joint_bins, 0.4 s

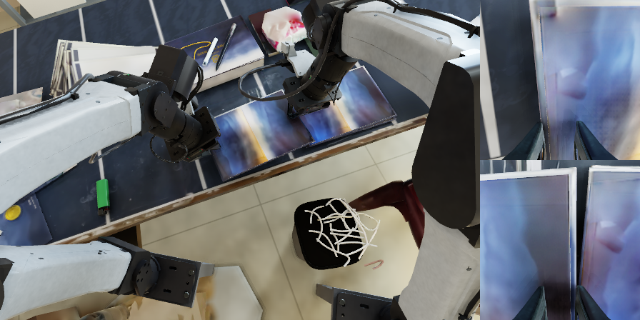R joints 23 124 95 -57 -16 -8, 376 -20 51, -4 29 -96, 52 -81 -26, 22. L joints -9 85 47 -40 13 -45, 266 147 56, 17 -25 -95, 53 -79 30, 22. Camera 58 1 562, 34 15 -93, 17 -98 -9

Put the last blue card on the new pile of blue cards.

105 137 142 112 129 108 55 104 156 156 131 120 109 55
